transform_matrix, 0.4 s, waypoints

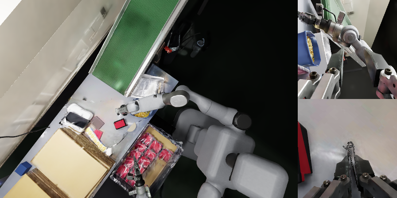R 732 29 24, 43 30 -85, 58 -81 1, 12. L 470 269 261, 55 -83 7, -18 -3 98, 30. Camera 499 -93 1322, 3 -6 -100, -93 -37 0
right matrix: 0.689 0.583 0.430 0.732 0.500 -0.812 0.300 0.029 0.525 0.008 -0.851 0.024; gripper: 0.012
left matrix: 0.815 -0.177 0.552 0.470 0.556 -0.034 -0.831 0.269 0.166 0.984 0.071 0.261; gripper: 0.030

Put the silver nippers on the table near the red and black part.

right matrix: 0.693 0.579 0.429 0.734 0.489 -0.815 0.309 0.034 0.529 -0.004 -0.849 0.014; gripper: 0.000
left matrix: 0.815 -0.177 0.552 0.471 0.555 -0.034 -0.831 0.270 0.166 0.984 0.070 0.261
